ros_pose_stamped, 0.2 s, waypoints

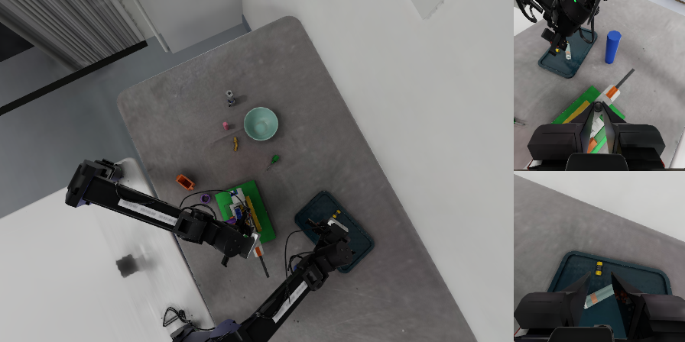R 610 -209 61, 67 26 -69, 43 -90 7, 35. L 342 -118 137, 38 -49 -78, -79 -62 0, 12. Camera 413 -17 936, 5 10 -99, 88 -47 0
right_pose: {position: {x: 0.6098, y: -0.2089, z: 0.0612}, orientation: {x: -0.894, y: -0.217, z: -0.389, w: 0.053}}
right_gripper: {position: 0.0347}
left_pose: {position: {x: 0.3416, y: -0.1184, z: 0.1374}, orientation: {x: 0.849, y: -0.413, z: 0.295, w: 0.145}}
left_gripper: {position: 0.0117}

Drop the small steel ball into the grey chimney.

right_pose: {position: {x: 0.6097, y: -0.2089, z: 0.0612}, orientation: {x: -0.894, y: -0.216, z: -0.388, w: 0.053}}
right_gripper: {position: 0.0354}
left_pose: {position: {x: 0.3413, y: -0.1184, z: 0.1380}, orientation: {x: 0.849, y: -0.412, z: 0.298, w: 0.146}}
left_gripper: {position: 0.0000}
